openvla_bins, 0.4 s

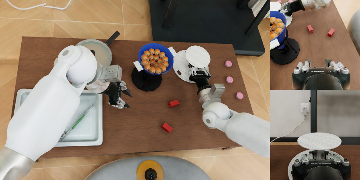R 264 -136 1015, -13 -79 60, 98 -1 19, 26. L -20 41 829, 45 35 82, -6 93 -36, 43. Camera 1068, 18 -41 -90

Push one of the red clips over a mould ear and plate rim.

128 128 128 128 128 128 30 158 144 134 122 136 162 109
